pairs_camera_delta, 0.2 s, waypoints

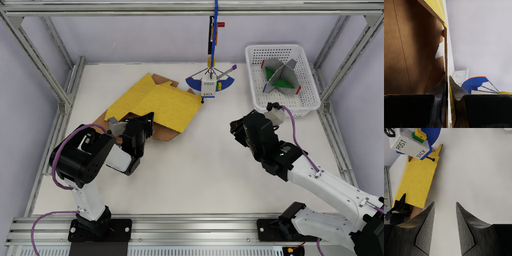R 147 -6 881, -10 -51 86, 74 53 40, 31. L -161 -50 1034, -4 -71 71, 11 -71 -70, 3. Camera 954, -1 -51 -86

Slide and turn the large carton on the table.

R: position x=-25 y=+4 z=+11 rotation rx=-0.2 ry=-3.4 rz=+5.5 grip=-1 | L: position x=+3 y=-16 z=-9 rotation rx=+4.5 ry=-7.7 rz=-17.5 grip=-3
